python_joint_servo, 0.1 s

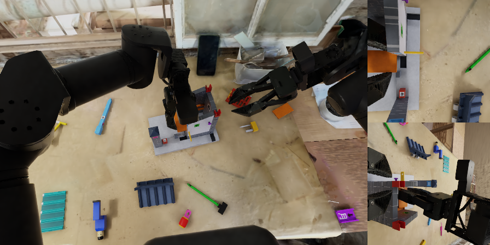R joints -54 -61 45 -97 -44 15 79, 436 -148 190, -15 86 -49, 99 17 1, 24. L joints 71 168 57 -69 27 -34 -73, 435 2 74, -23 -4 -97, -17 99 0, 38. Camera 164 16 718, 40 -3 -91, -7 -100 0
right.servo_j([-0.938, -1.070, 0.793, -1.692, -0.776, 0.269, 1.371])
right.gripper.move(0.024)
left.servo_j([1.247, 2.934, 0.991, -1.204, 0.466, -0.597, -1.271])
left.gripper.move(0.038)

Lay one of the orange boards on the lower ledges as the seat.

left.servo_j([1.251, 2.943, 0.993, -1.191, 0.469, -0.598, -1.276])
left.gripper.move(0.023)
